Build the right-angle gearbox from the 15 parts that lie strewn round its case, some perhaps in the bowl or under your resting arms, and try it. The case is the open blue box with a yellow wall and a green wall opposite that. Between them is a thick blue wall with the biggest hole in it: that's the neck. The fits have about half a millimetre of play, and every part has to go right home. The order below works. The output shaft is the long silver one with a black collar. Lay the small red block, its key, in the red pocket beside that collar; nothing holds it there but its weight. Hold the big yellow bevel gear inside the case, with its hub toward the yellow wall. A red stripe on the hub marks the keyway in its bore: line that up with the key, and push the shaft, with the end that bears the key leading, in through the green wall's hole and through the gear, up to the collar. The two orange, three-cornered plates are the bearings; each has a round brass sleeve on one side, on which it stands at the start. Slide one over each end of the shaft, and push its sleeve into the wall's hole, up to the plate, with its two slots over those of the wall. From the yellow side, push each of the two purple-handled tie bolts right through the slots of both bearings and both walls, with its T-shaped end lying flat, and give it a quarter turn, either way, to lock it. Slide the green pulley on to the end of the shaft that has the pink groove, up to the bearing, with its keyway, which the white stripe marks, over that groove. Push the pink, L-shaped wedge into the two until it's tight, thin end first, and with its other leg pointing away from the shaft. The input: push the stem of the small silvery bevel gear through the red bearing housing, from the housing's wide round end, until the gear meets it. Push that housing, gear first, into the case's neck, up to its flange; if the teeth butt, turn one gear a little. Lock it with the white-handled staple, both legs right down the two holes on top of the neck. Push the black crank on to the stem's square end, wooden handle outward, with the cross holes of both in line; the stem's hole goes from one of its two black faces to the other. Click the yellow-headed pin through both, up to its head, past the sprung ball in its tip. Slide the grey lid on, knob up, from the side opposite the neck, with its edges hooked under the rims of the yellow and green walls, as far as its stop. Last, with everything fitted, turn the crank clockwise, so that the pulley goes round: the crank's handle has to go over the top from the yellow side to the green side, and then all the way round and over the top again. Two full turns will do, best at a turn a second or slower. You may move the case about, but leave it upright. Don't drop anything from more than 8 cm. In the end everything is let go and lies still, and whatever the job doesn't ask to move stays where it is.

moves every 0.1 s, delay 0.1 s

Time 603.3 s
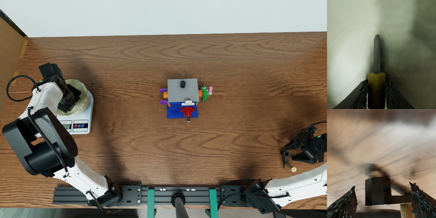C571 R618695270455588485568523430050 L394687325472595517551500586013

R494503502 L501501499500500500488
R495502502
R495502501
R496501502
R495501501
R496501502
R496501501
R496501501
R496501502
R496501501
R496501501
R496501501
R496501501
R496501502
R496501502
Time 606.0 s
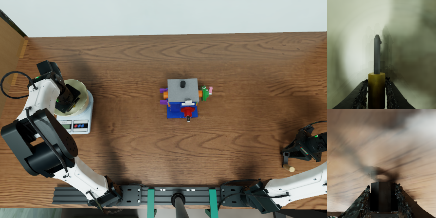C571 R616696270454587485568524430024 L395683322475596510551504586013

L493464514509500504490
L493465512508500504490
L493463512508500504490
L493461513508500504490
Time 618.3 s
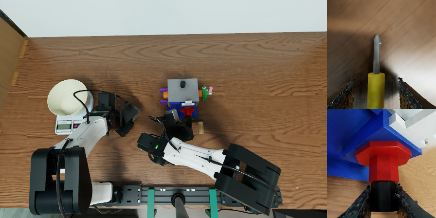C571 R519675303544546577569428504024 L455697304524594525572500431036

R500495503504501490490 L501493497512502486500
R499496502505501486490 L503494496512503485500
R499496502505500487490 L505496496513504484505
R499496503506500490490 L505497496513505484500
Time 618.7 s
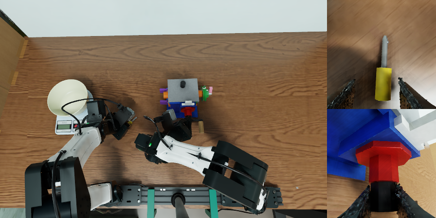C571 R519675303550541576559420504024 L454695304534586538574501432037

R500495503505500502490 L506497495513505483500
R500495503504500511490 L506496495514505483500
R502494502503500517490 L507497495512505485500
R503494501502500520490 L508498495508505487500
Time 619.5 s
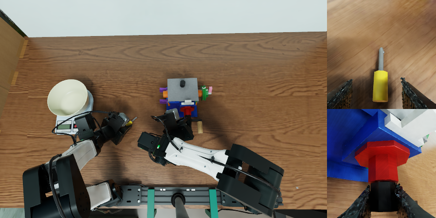C571 R518675303539549578578437501024 L455693303552566555572500431040

R505495500499500521490 L502503497
R505495500500500521490 L502504497
R505495500500500521490 L501504497
R505494500499501521490 L501504497
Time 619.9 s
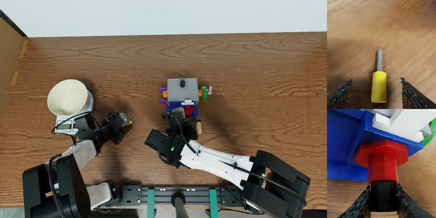C571 R519675303528556578588453502024 L455693303553565554572500430040

R504495500499501518490 L501504497
R504495500500501515490 L501504497
R504495500501501511490 L501504497
R504495500501501507490 L501503498
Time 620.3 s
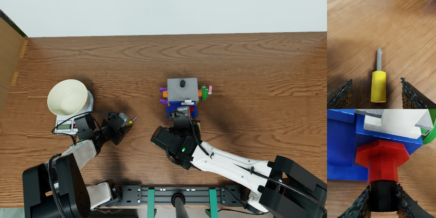C571 R519675303519561577595468502024 L455693303553565554572499430040

R504495500501501505490 L501502499
R504495500501501504490
R504495500501501504490
R504495500501501504490
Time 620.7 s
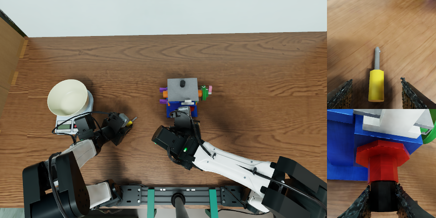C571 R519675303517561577595470502024 L455694303554565553571498430040

R504495500501501504490
R504495500501501504490
R504495500501501504490
R504495500501501504490
R503496499501501503514 L500500501
R502496499501501503507 L499501501
R501497498501501502512 L499503501
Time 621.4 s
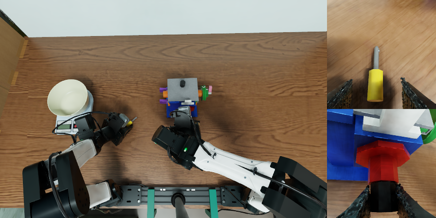C571 R519675304517561577596471502033 L455694303554565553571498430040

R500498497 L499504502
R500498496 L500503503501500501492
R499497495 L500503502501500501492
R497491487 L501502501501500501494
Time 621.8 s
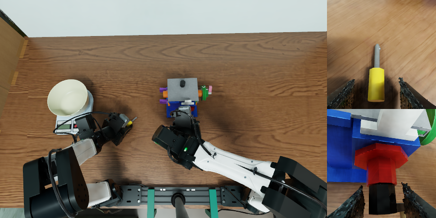C571 R519674304518561578596471501036 L455696303554565553571498430035

R496485479 L501502500
R496473472501499511509 L501502499
R499463470504500521509 L501502499
R510473468505501533513 L501502500
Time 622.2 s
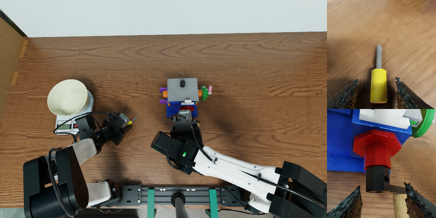C571 R519670298517561577596471502043 L455696303554565553571499430031

R522496463502501538509 L501501500
R526530462499500538505
R523550463498498537500
R517554469496497525500
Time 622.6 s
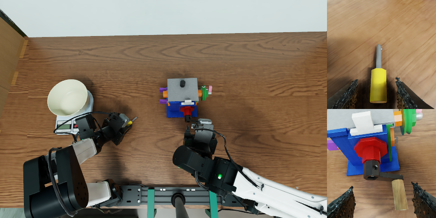C571 R526668289490553584598520499054 L455696303554565553571498430031

R513548475494497516500
R504530483495497509500
R502520487496497505500
R500512490496497503500
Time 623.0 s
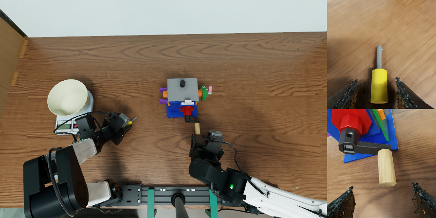C571 R529678285484552584595532499054 L455696303554565554571499430031

R501511490496497502500
R501511491496497501500
R501511491497497501500
R501511491497497501500
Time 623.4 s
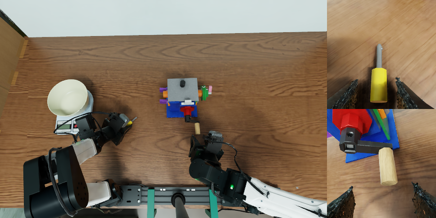C571 R529678285483552584594533498054 L455696303554565554571499430031

R501511491497496500500
R502511491497497500500
R501511491497496500500
R501511491497497500500
R501510491497497500500
R501510491497497500500
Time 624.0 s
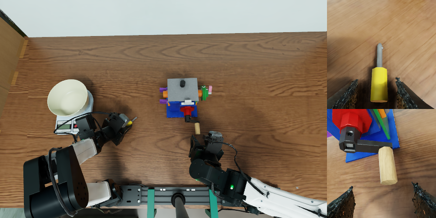C571 R529678285483552583594533498054 L455696303554565553571499430031

R502510492497497500500
R502510492497497500500
R502510492497497500500
R502510492497497500500
R502510492497497500500
R502510492497497500500
R501508493497497500500
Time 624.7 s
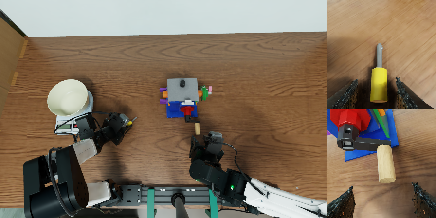C571 R529679284482553583594533499054 L455696303554565553571499430031

R499504495498498501500
R499503497
R500503498
R501503498
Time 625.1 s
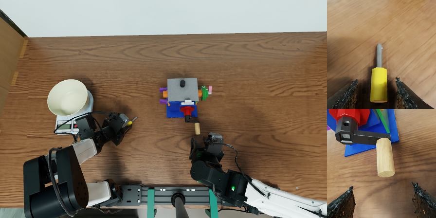C571 R529680283481554582594534500054 L455696303554565553571499430031

R501502498
R501502498
R501502498
R501503503 L501500500
R500503507
R500505513 L501500500500500500489
R502508516499499496500 L501500500500499500489
R502509514498498495500 L501500500500499500494
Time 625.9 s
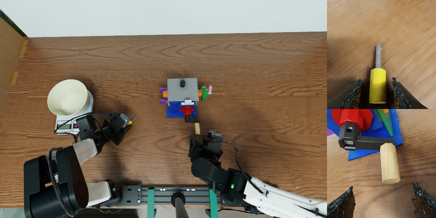C571 R528680286479553582593538499054 L455696303554565554571499430023

R501510511498497495493 L500500499499499500491
R499508510499497496493 L500500500499500500492
R499508509499498497500
R500508507499498497500
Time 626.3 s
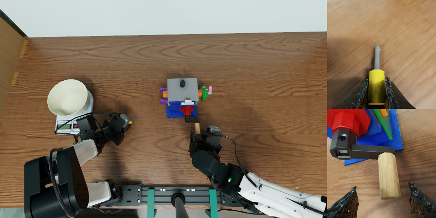C571 R528681290480554582593536499048 L455696303553565554571499430014

R500507507499499497492 L499500500499500500493
R501507507499499497492 L499500500499500500493
R501506506 L499500500500500500494
R500504505 L499500501500500500488
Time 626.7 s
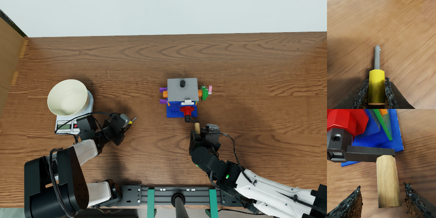C571 R528683292480554582594535500040 L455696303554565554571499430013

R500503504 L499500500500500500488
R500502503 L499500500499500500488
R501501503
R500500503
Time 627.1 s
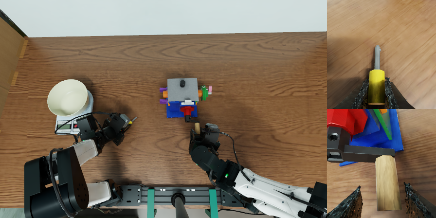C571 R527684292480555581594534500040 L455696303554565554571499430013

R500500503
R500500503
R500500503 L499500502
R501500503 L499500502
R500500503 L499500502
R499499502 L499500502
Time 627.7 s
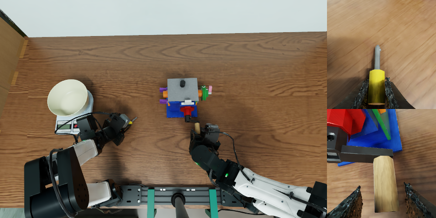C571 R528684292480555581594534500040 L456696303554565554571499430013

L499500502
R499499501 L499500502
R499499502 L499500502
R499499502
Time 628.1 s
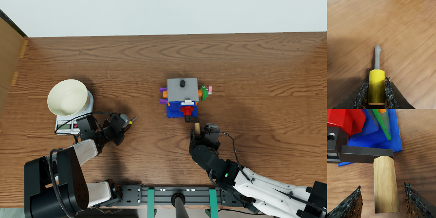C571 R528684292480555581594534500040 L456696303554565553571498430013

R499499501
R499498501
R499498502
R499498502
R499498502
R499498502
R499498502
R499498501
R499498501
R499498501
R499498501
R499498501
R499498502500500501484 L500493500
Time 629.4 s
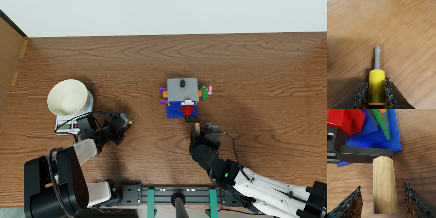C571 R528684293480555581594533500040 L455696303554565553571499430013

R498498503500500501484 L500486500
R498498503500500501486 L501469501500498500490
R497498502501500500493 L502455504501497500490
R497498502501500500490 L511444510496489498490
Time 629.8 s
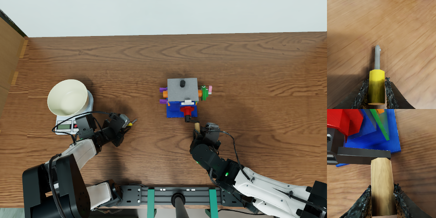C571 R528685293481556581594533500020 L456693301554568549572493431013

R497498502501500500492 L520444510488481495490
R498497502501500501493 L527452508480473492490
R498497502501500501494 L527459508475466490490
R498493503501500501504 L526465507471462490490
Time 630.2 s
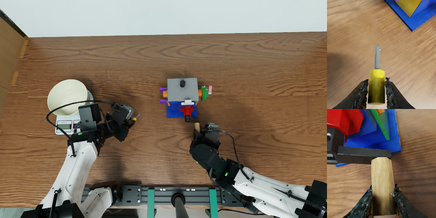C571 R528685293481556581594533500018 L466675301550575543580479444013

R498489505501500502500 L526467506471460490490
R499485505 L526468507471459490490
R501481505502501502500 L527472507470459490490
R501478505503501503500 L528473506470459490490
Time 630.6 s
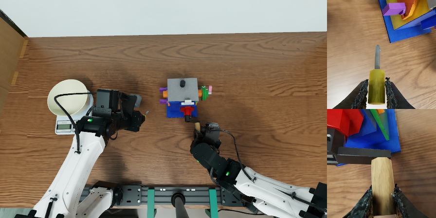C571 R529684293480557580595532500018 L476667301544584533590462478013

R500477505503501503500 L530473506471459490490
R499477505503501503500 L532473505472460490490
R498477505503501502500 L533474505471460490490
R497479505503501503500 L534475504471461490490
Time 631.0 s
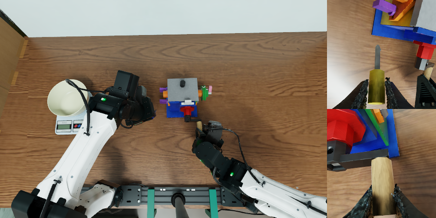C571 R530680293480557580595532500018 L486659301540590518587456524013

R497480505503501503500 L535476503471462489490
R497486503502500502500 L538476501470462488490
R498492501 L539477499469463487490
R498493502 L541478499468463487490
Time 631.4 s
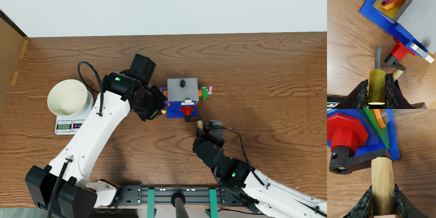C571 R530678293481557580595532500018 L497652303542590506568464564013

R498494501 L541480497467464487490
R498494501 L540487497468465487490
R498494502 L539494495468466487490
R498494502 L530507494475474490490
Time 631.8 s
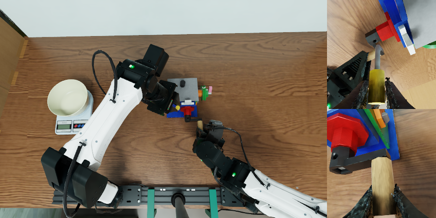C571 R530678293481557580595532500018 L509649303551586495539482590013

R498494502 L523517496482482493490
R498494501 L512521492486489496490
R498494501 L506522490489494498490
R498494501 L504515491492496499490
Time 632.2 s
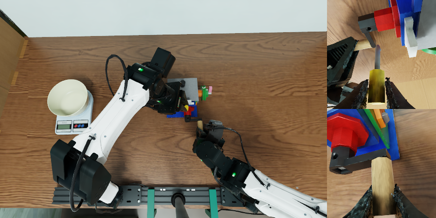C571 R530678293480557580595532500018 L515654304558581493521494598013

R498494501 L504509492494498499490
R498494501 L503506493495499499490
R498494502 L502506494496499498490
R498494502 L502505494496499498490
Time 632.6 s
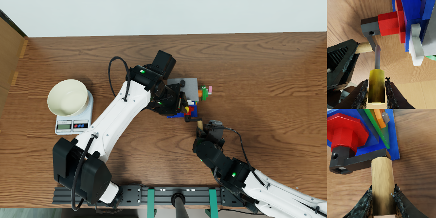C571 R530678293480557580595532500018 L516655303558581492520495598013

R498494501 L502505493496499499490
R498494501 L502504493496499499490
R498494502 L502504493496499499490
R498495502 L502504493496499499490
R498495501 L502504493496500499490
R498495501 L502504493496500499490
R498495501 L504507493495500501490
R499495501 L505510492495500502490
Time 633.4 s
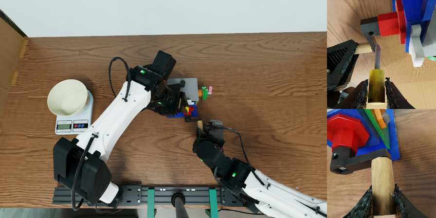C571 R530678293480556580595533500018 L516655303558581492520496598013

R499495501 L505508493496499502490
R499495501 L504507494496499503490
R499496500 L503508494496498504490
R499496500 L504508496497498504490
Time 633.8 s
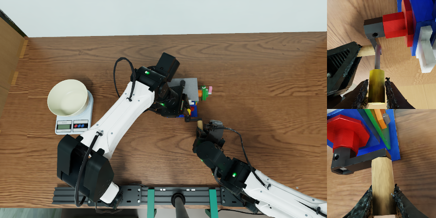C571 R530678293480556580594533500018 L517658302556582489521498598013

R499496500 L503506497497498504490
R499497500 L503504498498498503490
R499497500 L503503499498498503490
R500497500 L503500499
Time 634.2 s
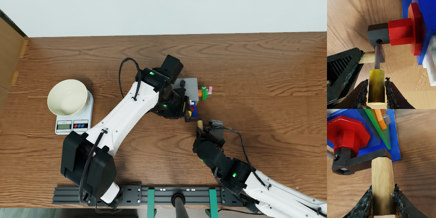C571 R530677293480556580594533501018 L518660301553584488521501598013

R500497500 L502499500
R500497500 L501498500
R500498500 L501498500
R500498500 L502498499
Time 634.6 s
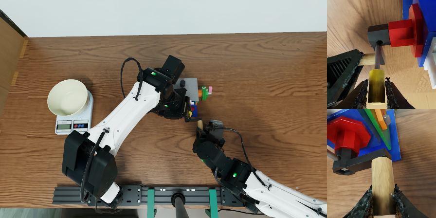C571 R530677293480556580594533501018 L518661301552584488520502598013

R500498500 L502498500
R500498499 L501498500
R499498499 L501498500
L501498499
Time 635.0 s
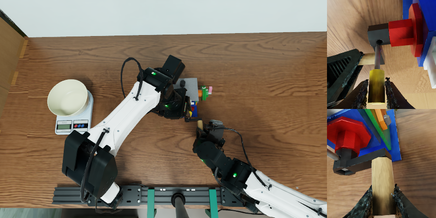C571 R530677293480556581594534501018 L518661301552584488520502598013

L501498499
L501498499
L500498500500499497490
L498498500501499495490
L496499499500499493490
L494499496500500491490
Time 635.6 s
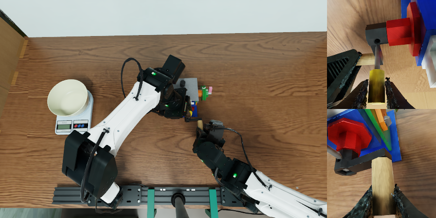C571 R530677293480555581594534501018 L519661301553584488520501598013

L493497496500500493490
L493497496500500496490
L494497496
L495497496
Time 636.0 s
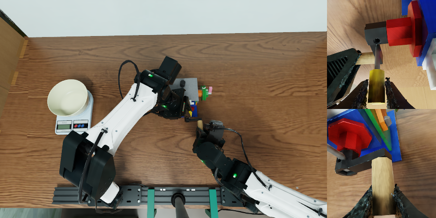C571 R530677293480555581594534500018 L519661301557581488520501598013

L495497496
L495497496
L495497496
L494497496
L495497498
L497499499
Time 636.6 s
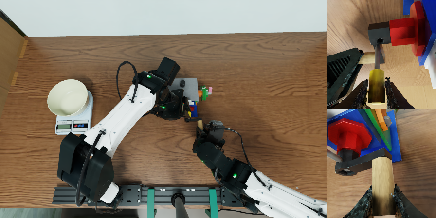C571 R530677293480555581594534500018 L518661301558581488519500598013

L499499499
L499498498
L499498499
L499498500
L498499501
L498499502
L498499502
L499499501
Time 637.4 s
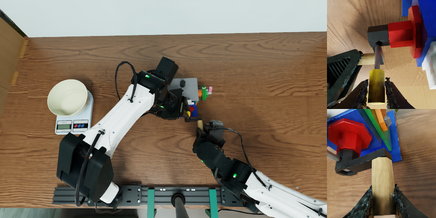C571 R530677293480555581594534500018 L517661301558581489519500598013

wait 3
L500500500500499499490
L500501500500499498490
L500502500500499497490
L500502499500499497490
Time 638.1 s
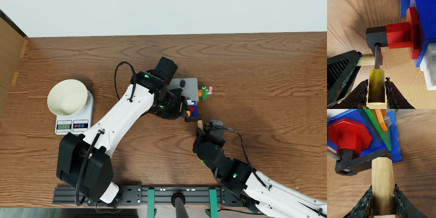C571 R530677293480555581594534500018 L517661302559580489519500598013

L500501498500500497490
L500500498501500497490
L501500499501500497490
L501501498
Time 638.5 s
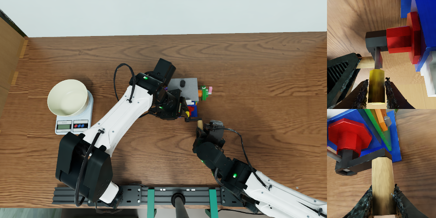C571 R530677293480555581594534500018 L517663302561579489519499598013

L501503499
L501504499
L502505499
L502507499
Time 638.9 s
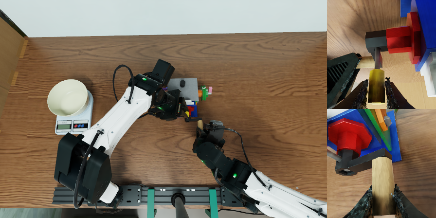C571 R530677293480555581594534500018 L516663302562578490518499598013

L502509499
L503511499
L503511499
L503514499
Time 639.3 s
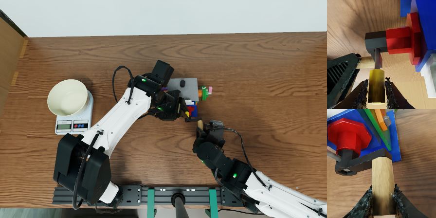C571 R530677293480555581594534500018 L516663302563577490518498598013

L502517500
L500500500500500500490
hold
hold
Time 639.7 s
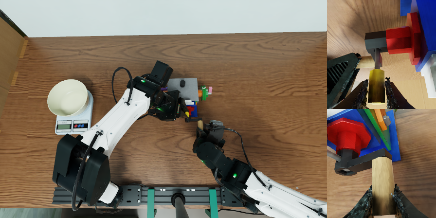C571 R530677293480555581594533500018 L516663301564576490518497598013

L502500500
L502503500
R500499500 L502505500501500502490
R500499499 L501508499
L500511499501500504490
R500501499 L499513499501499504490
R500503499 L499516499502499505490
R500505499 L499516498501499505490
R501507499 L500515498501499505490
R501504498 L500515498500500505490
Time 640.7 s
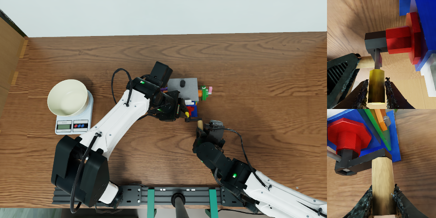C571 R530677293480555581594533500018 L516663301564576492518496598013

R500499498 L500515498500500505490
R500495498 L500514498499500505490
R499491498 L499514499499499505490
R499497498 L499513499499499504490
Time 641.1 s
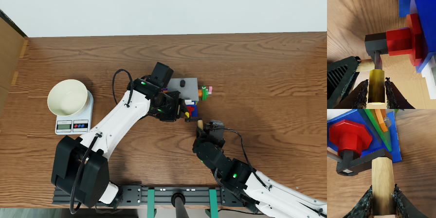C571 R530676293481555581594533500018 L516664301563577492518495598013

R499503499 L499513499499499504490
R500507499 L499514499499499504490
R500510499 L498514499499499505490
R501511498 L499513499499499504490
